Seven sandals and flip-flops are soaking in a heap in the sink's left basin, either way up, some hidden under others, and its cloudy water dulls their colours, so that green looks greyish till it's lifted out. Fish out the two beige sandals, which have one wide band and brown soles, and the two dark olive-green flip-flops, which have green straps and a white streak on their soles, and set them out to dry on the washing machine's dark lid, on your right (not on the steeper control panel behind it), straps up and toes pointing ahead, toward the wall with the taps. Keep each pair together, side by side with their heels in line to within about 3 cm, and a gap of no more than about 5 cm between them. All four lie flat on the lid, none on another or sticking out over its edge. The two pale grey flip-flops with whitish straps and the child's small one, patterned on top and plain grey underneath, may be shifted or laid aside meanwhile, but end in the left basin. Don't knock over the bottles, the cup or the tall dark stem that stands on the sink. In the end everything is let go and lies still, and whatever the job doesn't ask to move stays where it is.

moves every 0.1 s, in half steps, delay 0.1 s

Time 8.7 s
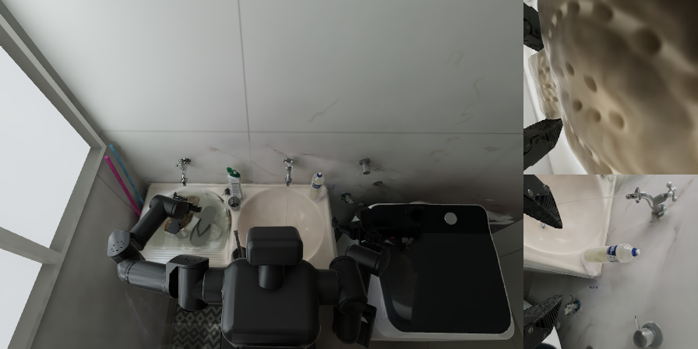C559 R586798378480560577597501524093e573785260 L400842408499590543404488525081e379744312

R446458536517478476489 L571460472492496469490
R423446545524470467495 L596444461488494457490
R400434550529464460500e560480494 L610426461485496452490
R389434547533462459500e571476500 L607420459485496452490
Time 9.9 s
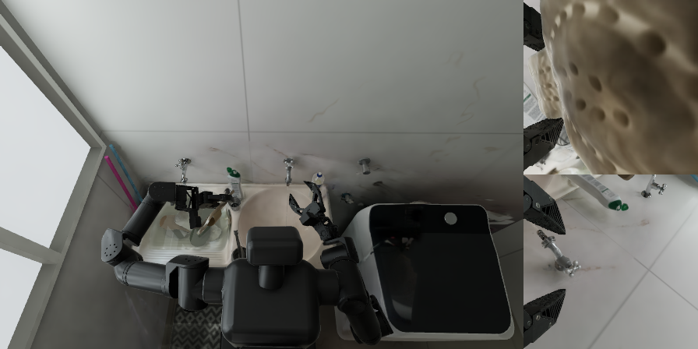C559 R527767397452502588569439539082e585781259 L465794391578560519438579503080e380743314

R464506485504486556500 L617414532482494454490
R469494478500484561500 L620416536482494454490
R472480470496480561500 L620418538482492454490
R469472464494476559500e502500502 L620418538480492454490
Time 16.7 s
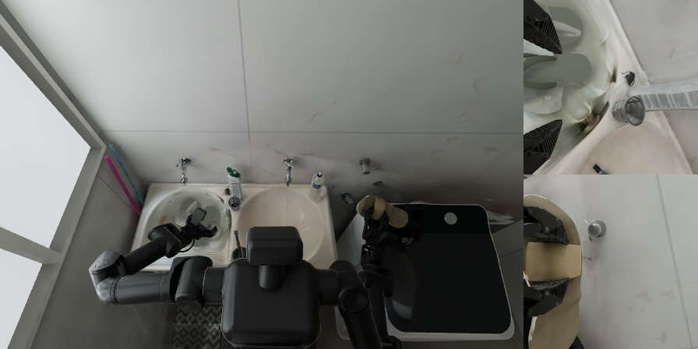C559 R635794379541513590586527457045e586769239 L421844383517580558588514455094e372738290

R643528454486536498490 L442558472479466511494
R643524450488536498490 L461538481487476506500
R642522446488538500490 L481516494496488503500
R642522444486538502490 L492504501
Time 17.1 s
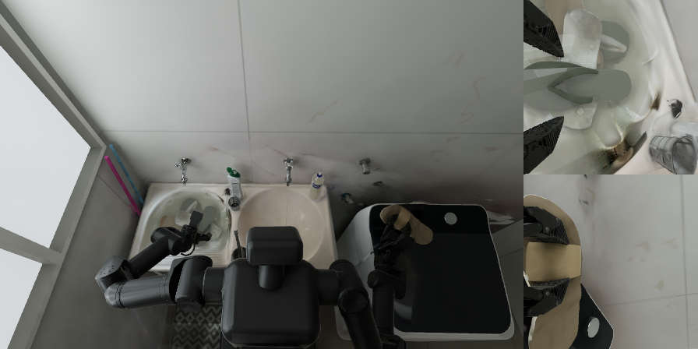C559 R663801368563522575572521434045e589770242 L413853378503586551594515470087e375745289

R640518443488538502490
R639516439488538502490
R636518433489538506490
R634514431489538508490
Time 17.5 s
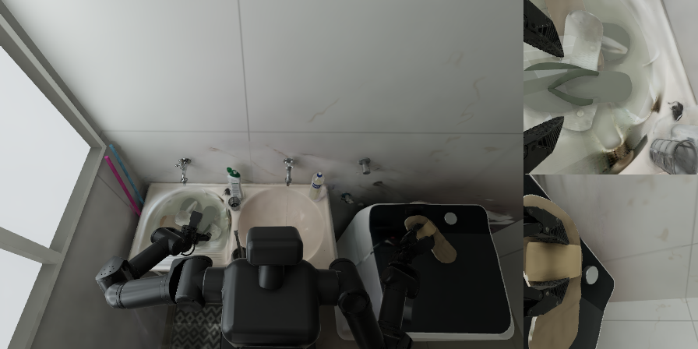C559 R690807355579530553551516415045e594771249 L412853378502586551594515470087e375745289

R633514427489538510490
R631512426491538509490e532508560
R628514418492538513490e535504564
R622520415494540519490
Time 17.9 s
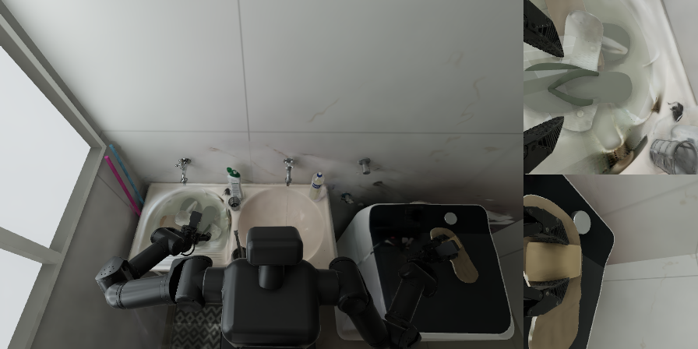C559 R715812339587541528526511404045e601771258 L412853378502586551594515470087e375745289

R613520414499538520490
R606522417501534522490
R578518435502524518490
R555508456502516514490
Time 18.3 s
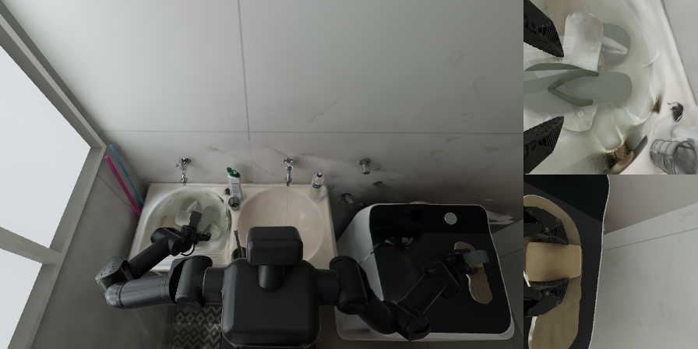C559 R734818322584554508501512401045e610767269 L412853378502586551594515470087e375745289

R526504482501508508490
R511496494
R502496502
hold
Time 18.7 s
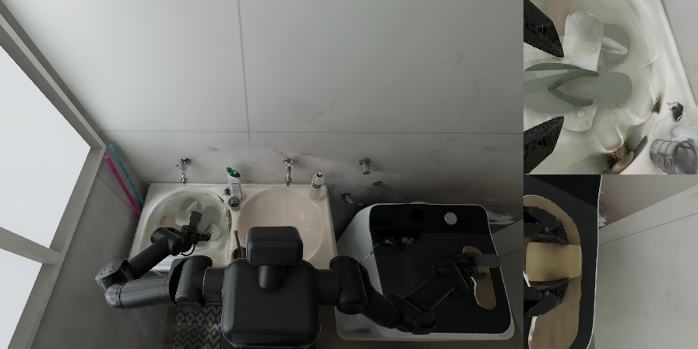C559 R737819320582557505498513401045e613765273 L412853378502586551594515470087e375746289

hold
R500508500497504494490 L503508506
R498518500495506491490 L504518514498498500500
R490542503492508489490 L509532523
R490552501492512487490 L511540533498498502500
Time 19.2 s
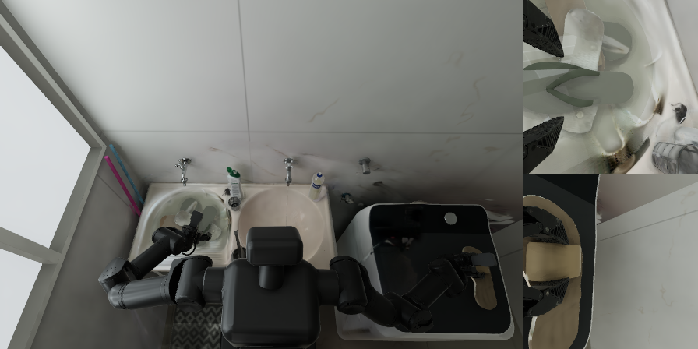C559 R738821319586551500494510401045e612767275 L412856381501586550594516471087e377751289

R489556506495508491490 L510542531
R491550507497506494490 L510536531
R497530505 L505526522
R497520506 L504516512
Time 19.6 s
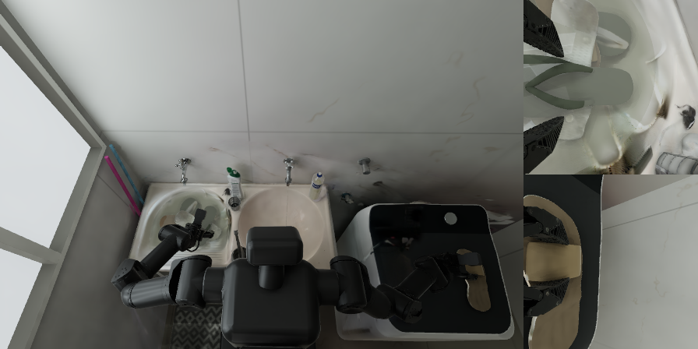C559 R736830320588547494490507401045e609770282 L414864386500587550594516471087e382759291

R501506504500498500527 L503506506500500500460
R500502502498498500527 L502502502500500500460
R500498500498500500524 L502500500500500500460
R500500500500500500511 L502500500500500500460
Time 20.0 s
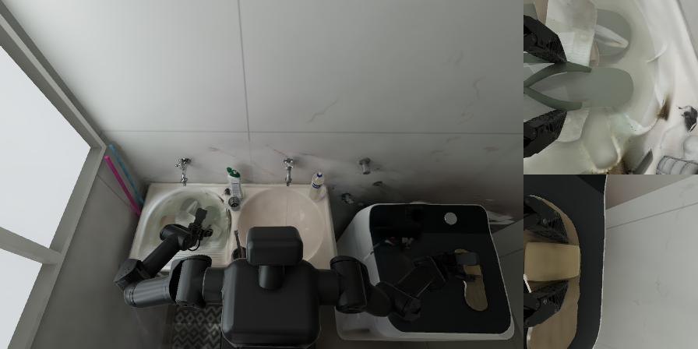C559 R737831320588547494490507401068e609770283 L414865387500587550594517472060e384761292

L502502498498500500460
L502502498498502500460
L502500500500502500460
hold
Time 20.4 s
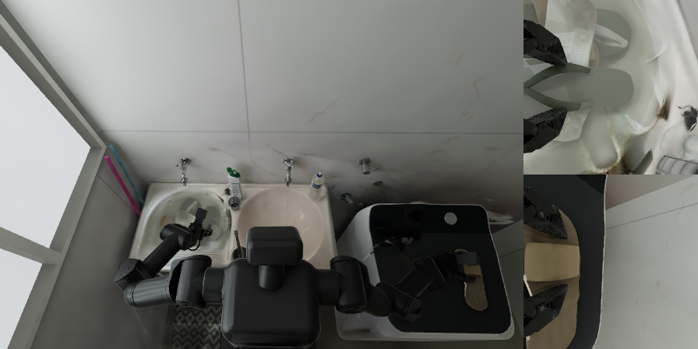C559 R737831320588547495490507401070e609770283 L414865387500587550594517471060e384761292

hold
hold
R486492500500500500506
R472482502500500500506
R450456501498500500523 L500490498
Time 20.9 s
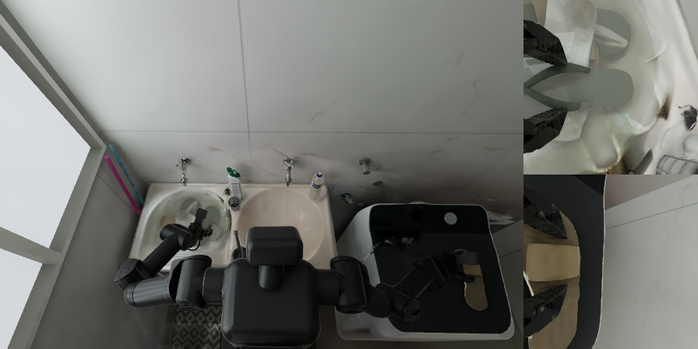C559 R734829321588547495490507401074e607771279 L414865387500587550594517471060e383760292

R436432501498500500521 L499480496
R448428501500498498516 L499446492
R466442499500498498507 L499414492
R483472496e486508486 L499386490
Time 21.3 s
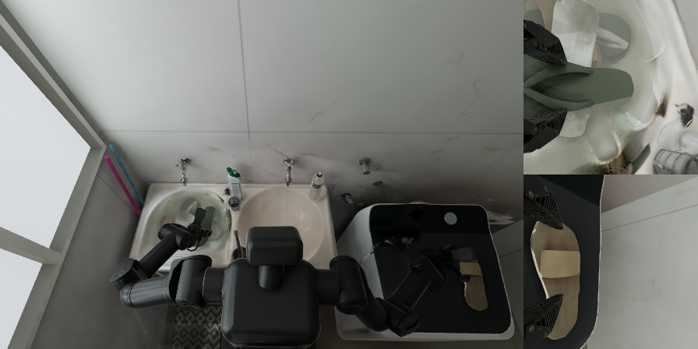C559 R724817321588547494490507401095e603774270 L414856384500587549594516471060e379754291

R494490499e490506499 L500376482
L498402486
L499432490
L499468492
